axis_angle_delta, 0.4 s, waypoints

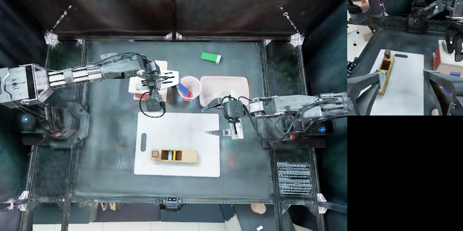R -24 -115 253, -9 84 -54, 99 13 3, 61. L 118 10 189, 3 -35 -94, -1 -94 35, 46. Camera -176 -12 974, 23 1 -97, 1 -100 -1

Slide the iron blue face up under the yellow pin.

left position: 2.6 -1.5 -2.1; rotation: -0.97 0.08 0.21 3.6; gripper: 4.7
